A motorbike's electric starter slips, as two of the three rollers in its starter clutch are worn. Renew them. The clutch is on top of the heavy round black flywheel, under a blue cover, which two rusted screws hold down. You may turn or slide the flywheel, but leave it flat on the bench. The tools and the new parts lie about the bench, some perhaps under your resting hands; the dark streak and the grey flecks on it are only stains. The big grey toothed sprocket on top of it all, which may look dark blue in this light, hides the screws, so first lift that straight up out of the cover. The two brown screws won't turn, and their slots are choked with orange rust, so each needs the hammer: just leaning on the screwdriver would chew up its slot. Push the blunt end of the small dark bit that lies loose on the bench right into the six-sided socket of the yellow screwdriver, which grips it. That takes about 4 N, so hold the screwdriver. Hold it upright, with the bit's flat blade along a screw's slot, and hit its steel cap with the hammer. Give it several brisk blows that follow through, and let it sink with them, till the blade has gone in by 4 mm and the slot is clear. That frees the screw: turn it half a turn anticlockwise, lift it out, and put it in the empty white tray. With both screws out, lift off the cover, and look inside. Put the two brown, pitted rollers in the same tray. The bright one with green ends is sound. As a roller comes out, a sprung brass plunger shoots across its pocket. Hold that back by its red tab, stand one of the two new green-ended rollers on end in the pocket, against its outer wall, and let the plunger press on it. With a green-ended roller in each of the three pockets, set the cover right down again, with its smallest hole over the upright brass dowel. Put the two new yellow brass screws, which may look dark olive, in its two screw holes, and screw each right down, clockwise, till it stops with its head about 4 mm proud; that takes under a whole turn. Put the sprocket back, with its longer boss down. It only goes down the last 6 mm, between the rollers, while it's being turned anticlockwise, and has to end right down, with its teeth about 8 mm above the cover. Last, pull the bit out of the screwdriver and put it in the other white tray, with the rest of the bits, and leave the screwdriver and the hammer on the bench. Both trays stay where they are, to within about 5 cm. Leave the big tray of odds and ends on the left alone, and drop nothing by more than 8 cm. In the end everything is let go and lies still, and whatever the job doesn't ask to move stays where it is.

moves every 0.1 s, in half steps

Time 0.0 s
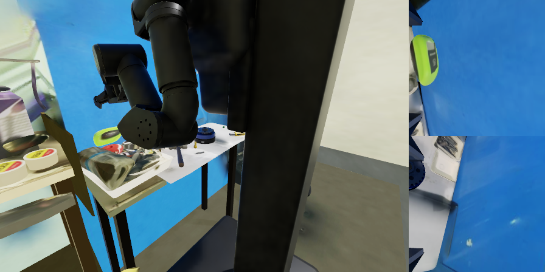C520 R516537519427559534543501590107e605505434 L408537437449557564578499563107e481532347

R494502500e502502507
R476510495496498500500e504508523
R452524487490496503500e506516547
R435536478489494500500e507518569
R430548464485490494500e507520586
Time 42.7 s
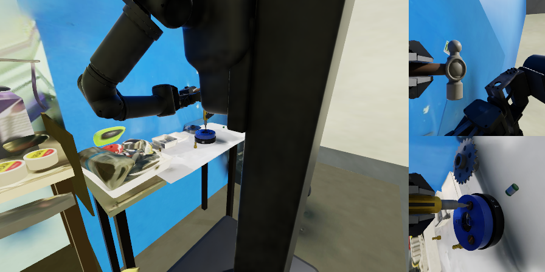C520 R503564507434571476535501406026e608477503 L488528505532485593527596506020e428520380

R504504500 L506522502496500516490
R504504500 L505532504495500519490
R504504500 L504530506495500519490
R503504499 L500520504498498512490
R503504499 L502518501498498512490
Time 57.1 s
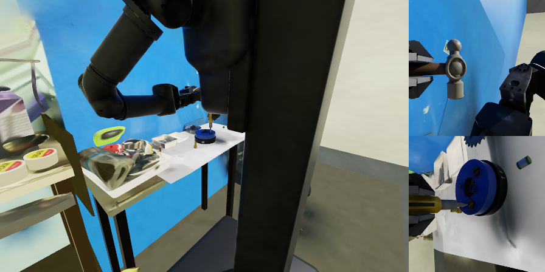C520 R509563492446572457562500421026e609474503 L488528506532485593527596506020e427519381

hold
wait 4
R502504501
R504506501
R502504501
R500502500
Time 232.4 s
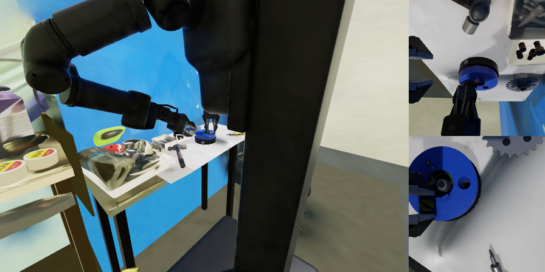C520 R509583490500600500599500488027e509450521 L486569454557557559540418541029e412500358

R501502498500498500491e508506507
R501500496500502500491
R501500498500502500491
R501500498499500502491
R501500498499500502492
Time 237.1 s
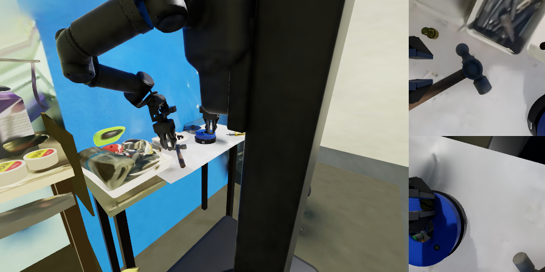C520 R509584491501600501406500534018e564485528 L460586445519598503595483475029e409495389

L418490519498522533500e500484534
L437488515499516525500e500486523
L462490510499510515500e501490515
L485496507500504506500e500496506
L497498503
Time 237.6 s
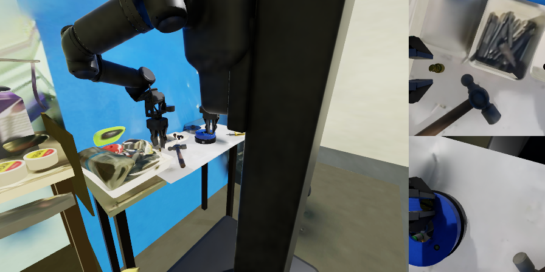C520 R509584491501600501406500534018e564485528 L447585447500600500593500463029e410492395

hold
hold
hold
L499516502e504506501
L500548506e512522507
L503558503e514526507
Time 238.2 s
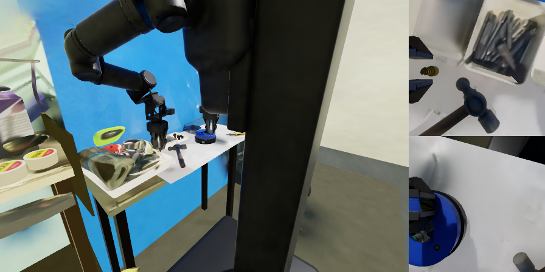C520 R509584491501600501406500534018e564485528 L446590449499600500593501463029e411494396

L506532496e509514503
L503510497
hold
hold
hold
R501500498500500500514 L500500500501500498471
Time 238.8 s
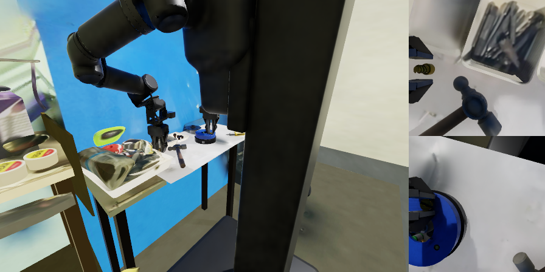C520 R509584491501600501406500533019e564485528 L447593448500600500593500463024e412496397

R501500498500500500510 L500500500501500498471
R501500498500500500507 L498500499500500500482
L498500499500500500489
L498500499500500500489
L498500499500500500489
R500488500499500502500 L498496499
R498476499499500504500 L498494499
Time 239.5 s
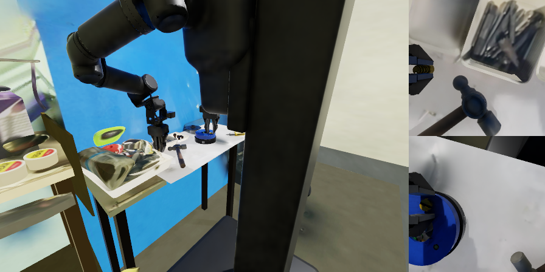C520 R509582490500600500406500533027e565484528 L447593449500600500593500463012e412496396

R497470503497500503500 L498492499
R497470503 L498492499
R496470505499500504500 L498490499
R495472502 L498490499
R497480503496500505500 L497482501e492480505
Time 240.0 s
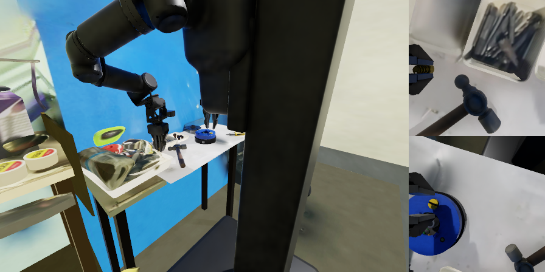C520 R508576490498600498406499533027e568481528 L447591448500600500593500463012e411495396

R494488504493500508500 L499474502e489474507
R496492505493502508500 L496470505
R496492505495502509500 L499470504500500500490
R497494503495500509500 L499468502501498498490
R499494504493500508500 L499468504
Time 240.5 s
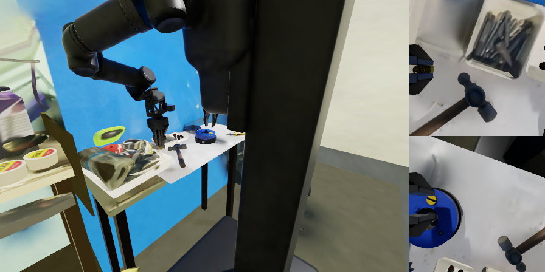C520 R507574489490599492406493532027e575477527 L448584449501600500593499463012e409490397

R498494506493500508500 L499468504
R499496508 L499480504
R492488504491500514500 L507480511507494486490e485480482
R483480500480498525500 L520474516512488473490e481482459
R486476510478500526500 L518470521515486469490
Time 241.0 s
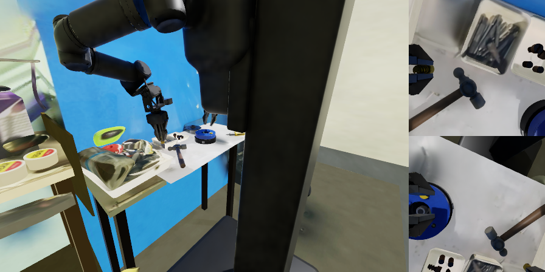C520 R504570488476594478407484532027e585472524 L451577451515599506594488468012e406487392

R485476512478500526500 L525472524516486468490
R484478509477498528500 L525474524514484467490
R486480510477498528500 L526476522514484469490
R486480508477500528500 L525474524514484469490
R486480508478500526500 L528474523514486467490
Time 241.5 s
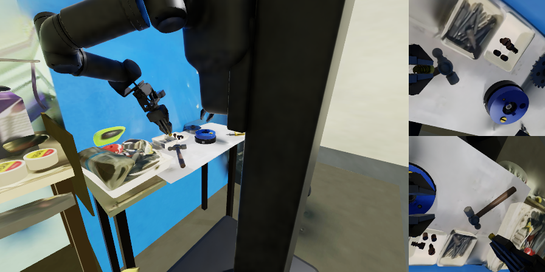C520 R499563488453577457412466535027e591468520 L458571458541588522590463478012e405488381

R490482505478498526500 L525474524514486467490
R488482504478498526500 L526476522514484467490
R489482500476496525500 L526476522514484467490
R489482500476496525500 L527476520514486467490
R489484502476498525500 L526476522514486469490
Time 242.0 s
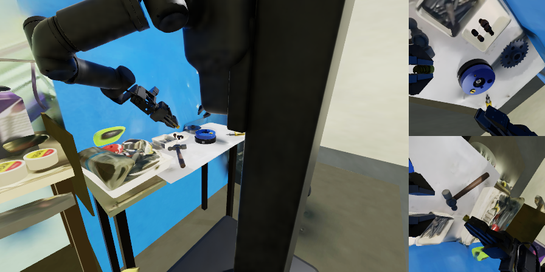C520 R495556487438551441422453541027e586472523 L466564464562568539578440482012e406492373

R487484501475496527500 L523476523512484468490
R487484500476496525500 L526476522512484466490
R487486500476496525500 L524476522514484467490
R490484498476496525500 L524478522512484466490
R487484500478496526500 L524476522512484466490
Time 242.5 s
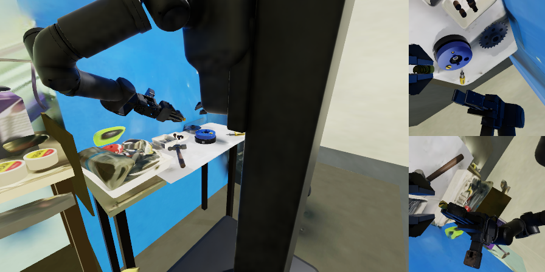C520 R491550487431519430434445551027e574482526 L472557471572542556559421483012e410499368

R485482499478496526500 L526476522512486466490
R484482498475496527500 L528476523512486466490
R491492501486498516500 L519484518509488476490
R495504502 L514490509506492485490
L509490510507494488490
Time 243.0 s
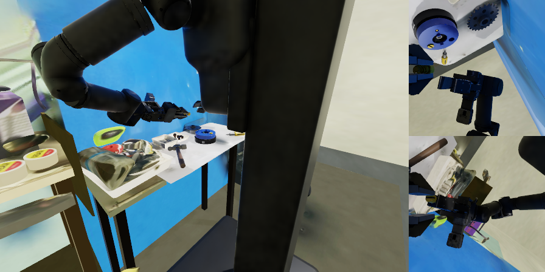C520 R489547486431499428441443557027e565492525 L478553475573520566542411481012e414505366

L508490507506496489490
L506492507503496491490
L505492508503496491490
L506494507503496492490
L504494506503496492490
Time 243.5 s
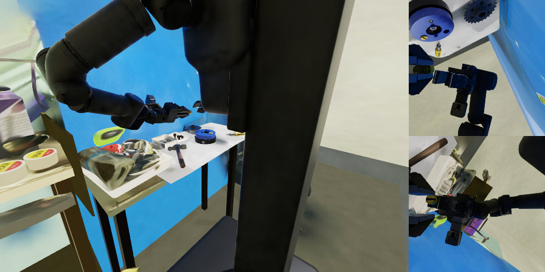C520 R489547487431499428441443557027e564492525 L479551477572512569536409479012e416507366

L504492506503498492490
L504492506503498492490
L504492506505496493490
L506492507503496492490
L506494507503496492490
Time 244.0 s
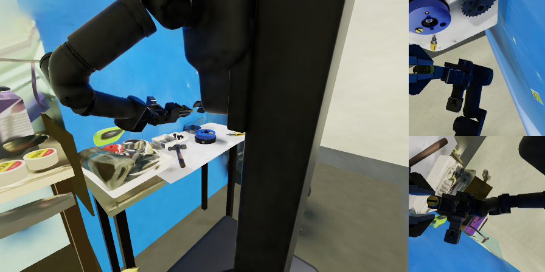C520 R489547487431499428441443557027e564492525 L481549478570506571530407478012e417509366

L504492508505496493490
L504494506503496492490
L504492506503496491490
L503494503502498494490
hold
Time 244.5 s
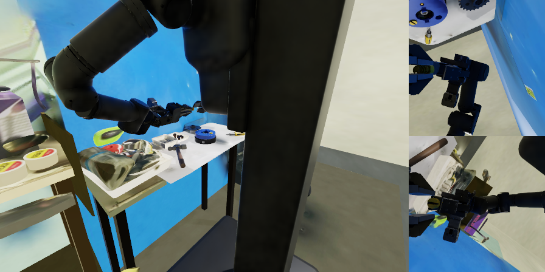C520 R489547487431499428441443557027e564492525 L482548479569500573526406476012e419511366

hold
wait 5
R500500500525500524500
R500500500550500550500
R495490509559504566500
R496488505559502566500
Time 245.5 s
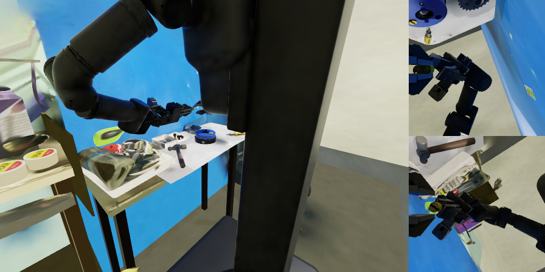C520 R489549487431501427467411530027e572490524 L482548479569500573526406476012e419511366

R498488499556500563500
R499490497556500561500
R501492496556500561500
R503494497556500561500
R501498492531500533500
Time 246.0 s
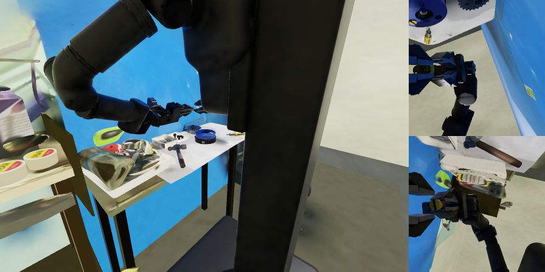C520 R489548486431500427520404481027e581484522 L482548479569500573526406476012e419511366

R498498489506500507500
R493502491
R493502491
R493500491
R493500491
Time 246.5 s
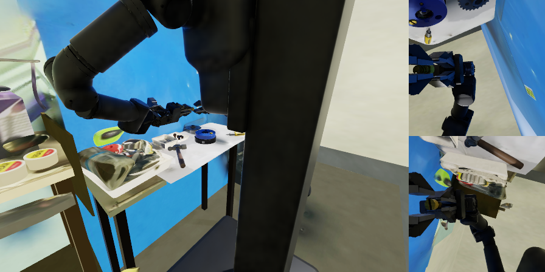C520 R487548484431500427521404480027e581485522 L482548479569500573526406476012e419511366

R493502491
R494500493
R496500494
R494500493
R493500491
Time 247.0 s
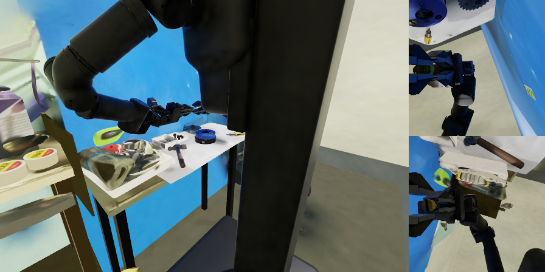C520 R486548483431500427521404480027e580486522 L482548479569500573526406476012e419511366

R493498491
R493498491
R492500493
R494500493
R497500497500500500472
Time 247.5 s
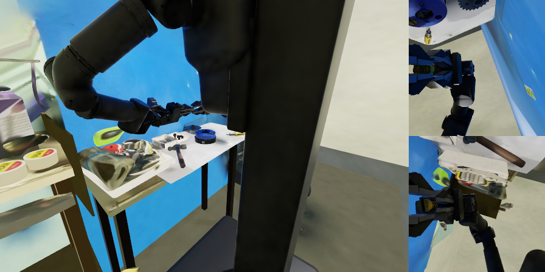C520 R484548481431500427521404480023e580486522 L482548479569500573526406476012e419511366

R500500500500500500472
R500500500500500500483
R500500500500500500483
R500500500500500500483
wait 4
L500500500500500500518
L500500500500500500518
L500500500500500500515
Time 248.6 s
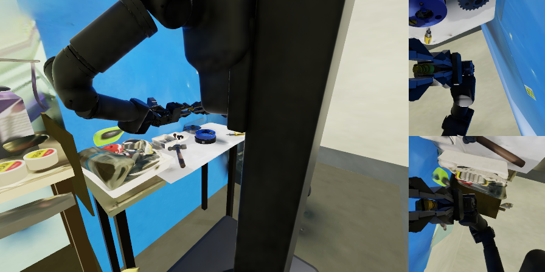C520 R484548481431500427521404480018e580486522 L482548479569500573526406476026e419511366

L500500500500500500505
hold
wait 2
R503500503 L493504491501502503500
R507500509 L487508483500506504500
R510500512 L481512476498506506500
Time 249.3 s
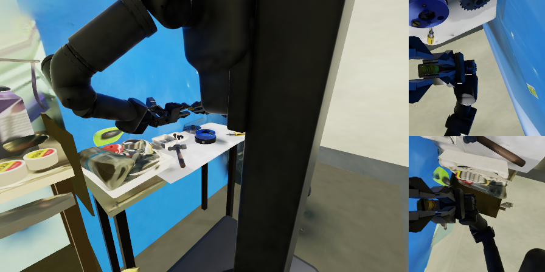C520 R485548482431500427521404480018e580486522 L480548477571501571526407475029e418510365

R514502514 L481512476499506508500
R511502510 L484510479500506506500
R511508510506504489490 L491516484498510510500
R510512512511506481490 L495526483498516516500
R512510513511506481490 L495526483498518516500
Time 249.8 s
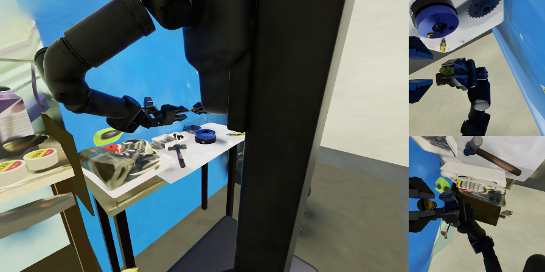C520 R487550485430510430512404474018e582482522 L478552472577509563533410472029e415506365

R510510512511506481490 L497526486498518516500
R510512512512506479490 L497528484499518519500
R510510512511506481490 L497524486500518517500
R510510512511506481490 L497524486498518516500
R510512512512506479490 L497526484498518516500
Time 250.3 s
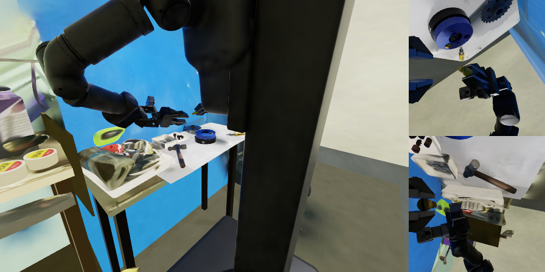C520 R490554488430531436492407464018e586477522 L478558468584521549541415467029e413504370

R509510512511506481490 L497526484498518516500
R509508512513506481490 L495526483498518516500
R510510512514506480490 L495526483500520517500
R510508512511506481490 L497526486500518517500
R508508514511506481490 L497524486498518516500
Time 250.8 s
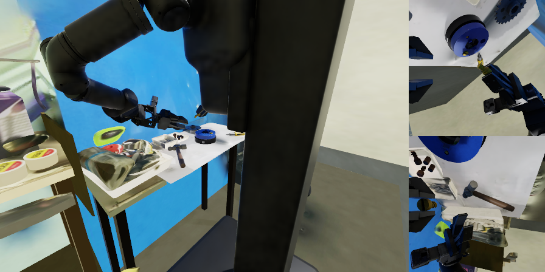C520 R492557490433549444475414456018e588473522 L477564464587533536546421460029e411501375

R510510514513506481490 L497526484498518518500
R509508512513506481490 L497526486498518516500
R509510512511506481490 L497524484498518516500
R509510512511506481490 L496526482499518519500
R508508514511506481490 L495524483500518517500
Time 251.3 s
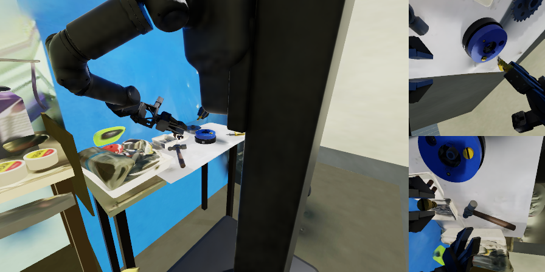C520 R495561494442568455455427449018e589471521 L476571459585548520551429452029e410499380

R512510515515506478490 L500514489499512508500
R513514517519508473490 L501506498
R513516517519510471490 L498504499
R511514517517510472490
R510514514517508472490
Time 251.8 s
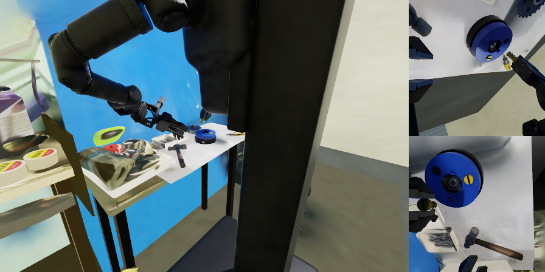C520 R499566499460587472433452443018e588471522 L476572458585550517551429451029e410498382

R510514514516508474490
R504508506510504484490
R505508504507504486490
R508512507511506481490
R506512507511504483490
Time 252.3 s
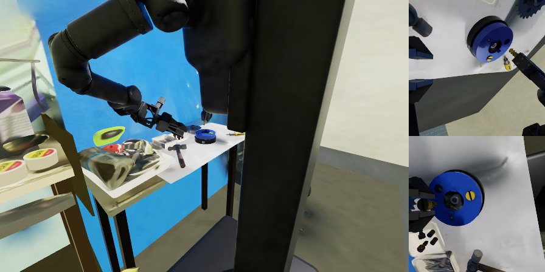C520 R501569502476596485423471443018e585474523 L476572458585550517551430451029e410498382

R507510505508504484490
R505510508508506484490
R505508508510504484490
R504508506509504486490
R502504501503502492490
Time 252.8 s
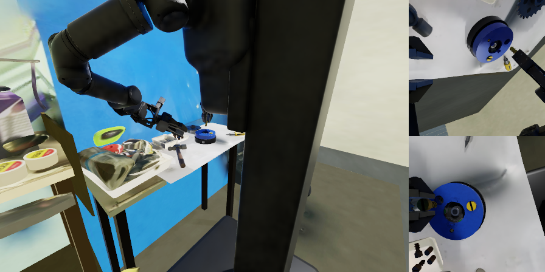C520 R503571504488599493418487445018e581477525 L476572458585550517551430451029e410498382

R503504499502502494490
R506506507505502491490
R505506504506502489490
R502506505506504489490
R503506503506504489490
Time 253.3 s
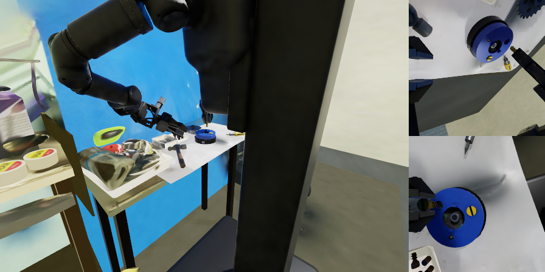C520 R504573506497600498415497447018e579479525 L476572458585550517551430451029e410498382

R505506504505502491490
R502508501
R500510500
R500510500
R502510501
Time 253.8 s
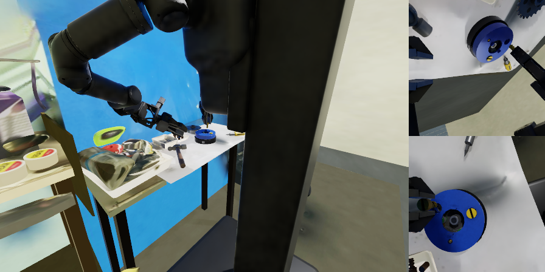C520 R504575506500600500415500448018e577481525 L476572458585550517551430451029e410498382

R502510501
R501510498
R501506498
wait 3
R499502497
R495504496
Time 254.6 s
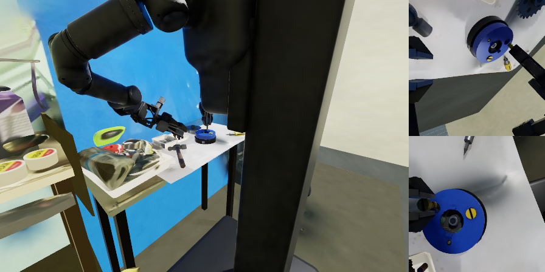C520 R504576506500600500415500448018e576481525 L476572458585550517551430451029e410498382

R494504498
R496504499
R494506498
R494504498
R498506499
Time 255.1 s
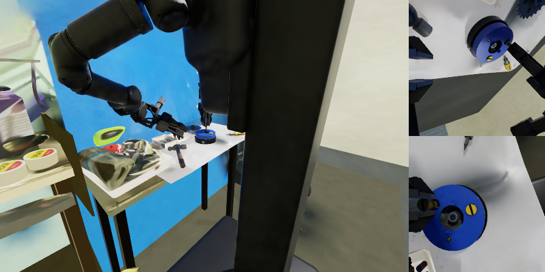C520 R502577505500600500415500447018e575483526 L476572458585550517551430451029e410498382

R500508500
R501510498
R501506498
hold
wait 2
R499502502
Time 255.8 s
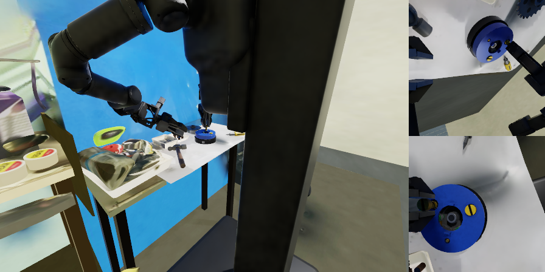C520 R502579505500600500415500448018e574483526 L476572458585550517551430451029e410498382

R499504502
R500506500
R501506498
R501506498
R500506500
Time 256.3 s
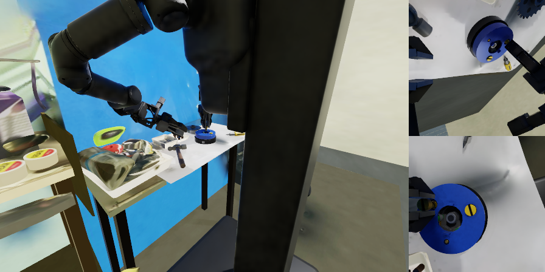C520 R502580505500600500415500447018e574484526 L476572458585550517551430451029e410498382

R500506500
R500506500
R500506500
R500506500
R500506500
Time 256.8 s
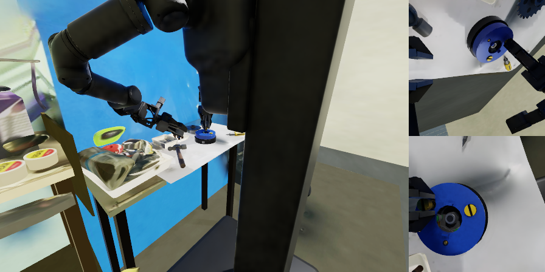C520 R502581505500600500415500447018e573484525 L476572458585550517551430451029e410498382

R500506500
R500506500
R501506498
R501506498
R500506500
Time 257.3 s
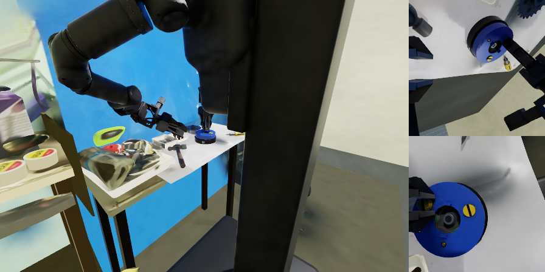C520 R502583505500600500415500448018e573485525 L476572458585550517551430451029e410498382

R500504500
hold
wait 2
R500500500500500500514
R500500500500500500512
R500500500500500500509
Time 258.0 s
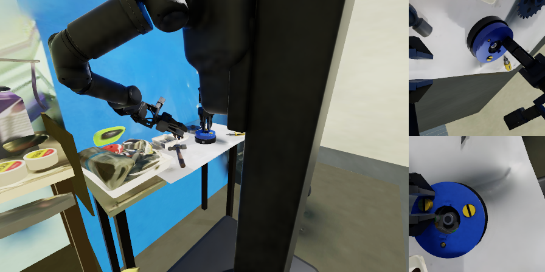C520 R502583505500600500415500448027e573485525 L476572458585550517551430451029e410498382

hold
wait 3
R500496500
R502492501
R502494501500458500500
R501496503500414500500
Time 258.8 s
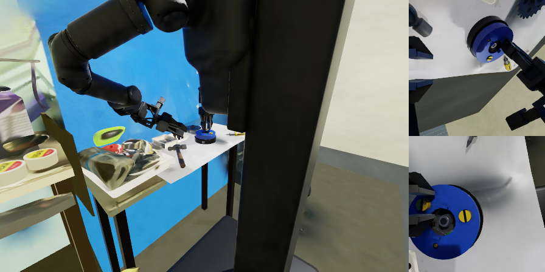C520 R503583504500600499429499430028e571485526 L476572458585550517551430451029e410498382

R495498507500402500500
R495496509502402501500
R495496507502400501500
R494496504502400501500
R495494502500402500500
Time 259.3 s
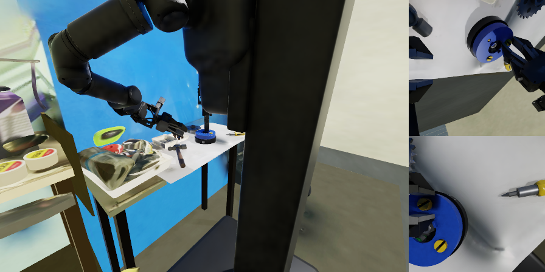C520 R503583506500600499514499401028e558483530 L476572458585550517551430451029e410498382

R496494499501402498500
R499494497502400501500
R502494494500396500500
R507494494501388498500e466418517
R510494497501380496500e454402515
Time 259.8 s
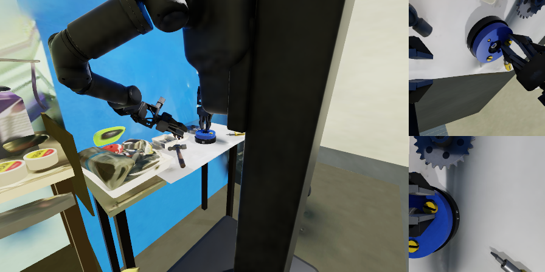C520 R500583505498600499584501446028e550473532 L476572458585550517551430451029e410498382

R516496502502380494500e439394510
R520496509504390495500
R515496516503442497500
R510498514503486497500e478474496
R500500504e484488498
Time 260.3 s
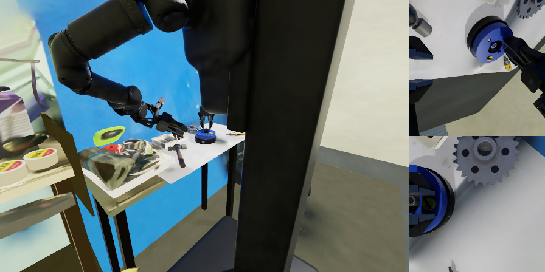C520 R503582505501600500600499503028e540457533 L476572458585550517551430451029e410498382

hold
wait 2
R499500502
R499502502
R499502502500500500495
R500502500500500500495e482490496
